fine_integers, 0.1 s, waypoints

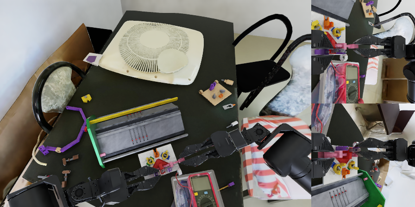R 324 -47 127, -9 86 -50, 97 20 17, 12. L 286 62 126, 25 -84 -49, -97 -19 -17, 11. Camera 142 78 750, 57 -8 -82, -13 -99 0
32433,-4746,12682,-13402,-18177,-9694,1194,28570,6180,12575,17305,-15706,11728,1118

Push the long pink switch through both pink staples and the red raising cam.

32027,-3066,12792,-13394,-18089,-9823,0,28533,6211,12581,17307,-15705,11741,0
